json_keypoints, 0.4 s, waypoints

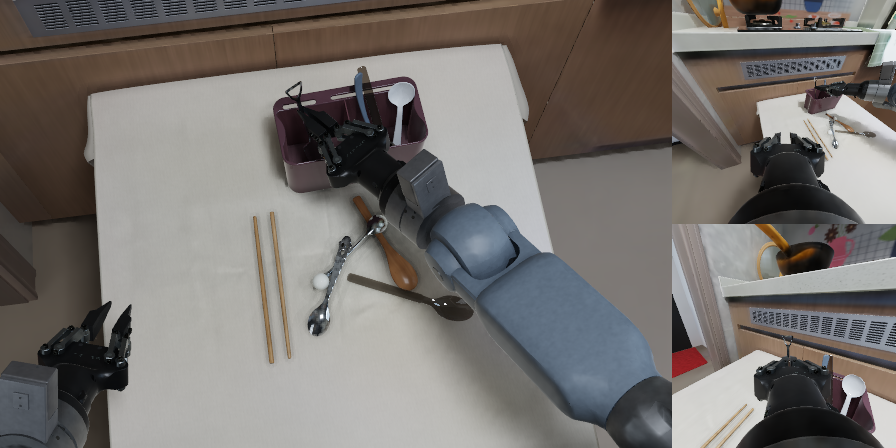R 630 27 137, 79 54 -29, 57 -82 0, 5. L 397 264 176, 73 -23 -65, -30 -95 0, 22. Camera 106 60 1154, 34 -5 -94, -14 -99 0
{"right": {"points": [535.6, -38.4, 171.6, 623.1, 36.8, 136.6, 637.2, 16.3, 136.6]}, "left": {"points": [310.2, 291.3, 253.8, 391.1, 243.5, 176.3, 403.8, 283.5, 176.2]}}

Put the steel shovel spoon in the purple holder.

{"right": {"points": [533.6, -40.6, 143.1, 622.3, 32.5, 107.3, 633.7, 16.1, 107.4]}, "left": {"points": [310.0, 291.2, 253.7, 391.0, 243.6, 176.1, 403.6, 283.3, 176.1]}}
